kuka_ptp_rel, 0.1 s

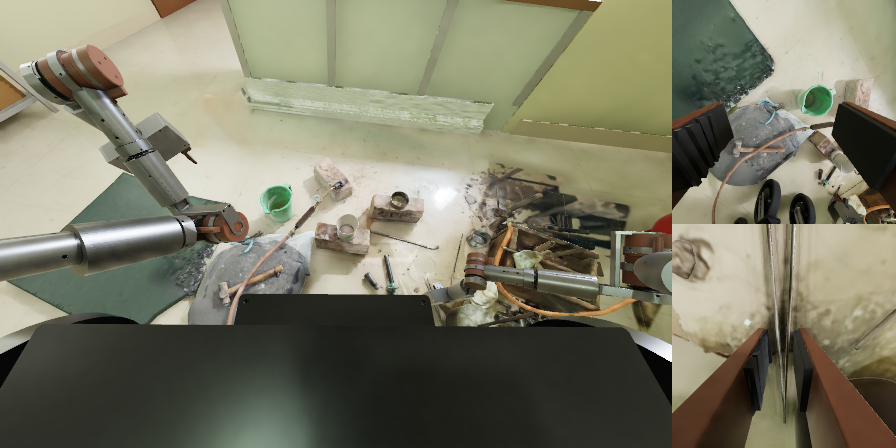R joints -78 45 22 -95 31 59 59, 307 -401 20, 1 0 -100, 15 -99 0, 17. L joints -132 -107 74 -120 34 135 -18, 589 442 465, 30 0 -95, 60 -77 19, 72. Torso joints 10. Base. Camera 154 -1 930, 48 0 -88, 1 -100 1

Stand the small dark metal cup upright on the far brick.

R: GRIP(0.0)
